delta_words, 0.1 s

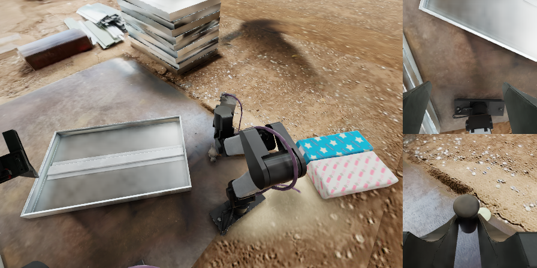R 96 591 588, 12 19 97, 99 5 -13, 23. L -432 398 182, -26 88 39, 84 1 54, 87. Camera 714, 0 78 63, 100 0 0

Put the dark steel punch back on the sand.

R right 58 up 12 away 49 tipaway 3 ccw 3 tipright 2 close 23 L right 0
